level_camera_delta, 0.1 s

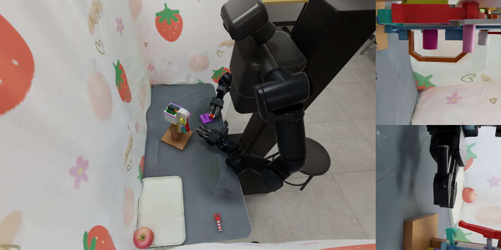R 156 914 692, -40 25 -88, -91 0 42, 22. L 71 871 562, -79 4 62, 62 0 79, 25. Camera 956, 0 83 56, 100 0 0

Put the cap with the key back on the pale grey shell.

R497461495500500500478 L497478477499517500499
